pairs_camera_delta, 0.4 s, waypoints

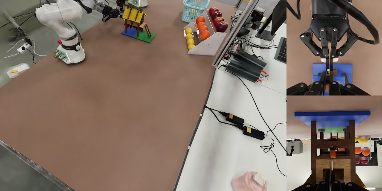R -194 -710 1388, 90 44 -9, 41 -72 56, 4. L -188 -750 1334, -11 56 82, 41 -73 55, 10. Camera 862, 6 -57 -82

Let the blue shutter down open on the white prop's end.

R: position x=+16 y=+5 z=-3 rotation rx=+0.3 ry=-1.0 rz=-1.3 grip=-4 | L: position x=+0 y=+0 z=+0 rotation rx=+0.0 ry=+0.0 rz=+0.0 grip=-10
